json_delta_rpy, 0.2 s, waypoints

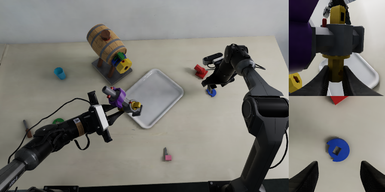R 431 -321 65, 0 0 -100, 34 -94 0, 58. L 267 72 226, 51 -79 -34, -80 -28 -53, 20. Camera 2 -4 857, 44 -1 -90, -3 -100 0

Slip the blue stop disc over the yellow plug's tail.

{"right": {"position": {"x": 0.1, "y": 0.0, "z": -9.4}, "rotation": {"roll": 0.1, "pitch": 0.1, "yaw": 0.1}}, "left": {"position": {"x": -0.1, "y": -0.2, "z": 0.1}, "rotation": {"roll": 0.1, "pitch": 0.0, "yaw": 0.0}, "grip": 0.08}}
